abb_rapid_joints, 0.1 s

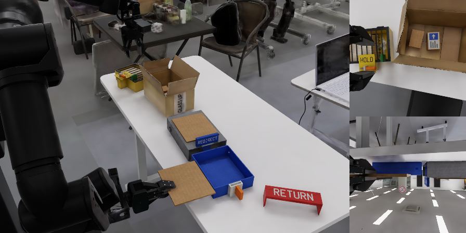R joints -3 -46 75 -104 14 56 -69, 307 -238 44, 100 -5 1, -1 0 100, 5. L joints -85 75 -97 -104 6 41 -71, 429 423 194, 0 0 -100, -98 -20 0, 50. Camera 39 -869 761, 34 75 -56, 91 -42 0
T_ROB_R: MoveAbsJ [-2.6,-46.4,75.3,-103.7,14.4,55.7,-68.6], vmax, fine, tool0;
T_ROB_R: g_MoveTo 5.1;
T_ROB_L: MoveAbsJ [-85.5,74.7,-96.8,-104.3,6.1,41.1,-71.0], vmax, fine, tool0;
T_ROB_L: g_MoveTo 49.6;

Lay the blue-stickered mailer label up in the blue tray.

T_ROB_R: MoveAbsJ [-6.1,-49.4,78.5,-110.6,18.4,64.5,-62.3], vmax, fine, tool0;
T_ROB_R: g_MoveTo 0.0;
T_ROB_L: MoveAbsJ [-86.4,67.4,-97.7,-101.4,3.0,43.3,-73.1], vmax, fine, tool0;
T_ROB_L: g_MoveTo 65.0;
